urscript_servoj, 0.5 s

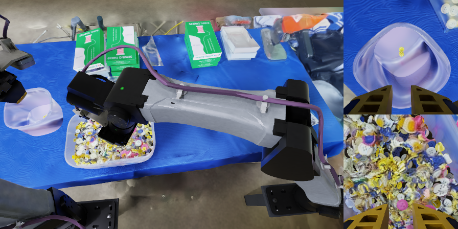R joints 68 139 127 -60 0 5, 204 196 79, 12 29 -95, 89 -45 -3, 19. L joints 27 100 86 -73 5 56, 299 449 140, 8 -5 -100, -49 -87 1, 14. Camera 16 84 552, 44 -7 -89, -8 -100 4
servoj([1.1867, 2.4190, 2.2189, -1.0485, -0.0036, 0.0864]) # right
rq_move(202) # right
servoj([0.4757, 1.7520, 1.4944, -1.2690, 0.0818, 0.9827]) # left
rq_move(216) # left

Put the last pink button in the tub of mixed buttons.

servoj([1.1865, 2.3219, 2.1919, -1.0748, -0.0057, 0.0869]) # right
rq_move(205) # right
rq_move(212) # left
